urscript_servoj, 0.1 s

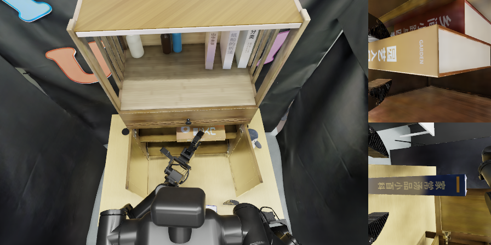R joints 24 -38 20 -51 -30 -69 75, 84 -225 127, 13 96 -24, 99 -13 0, 86. L joints -4 17 -50 -120 95 -17 16, 442 -109 421, 81 -58 1, -1 1 100, 58. Camera 24 -26 1427, 44 0 -90, -3 -100 -2
servoj([0.4215, -0.6665, 0.3508, -0.8978, -0.5278, -1.2039, 1.3097]) # right
rq_move(48) # right
servoj([-0.0658, 0.2970, -0.8716, -2.0908, 1.6602, -0.3024, 0.2766]) # left
rq_move(115) # left

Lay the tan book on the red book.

servoj([-0.0641, 0.2971, -0.8724, -2.0852, 1.6625, -0.3037, 0.2826]) # left
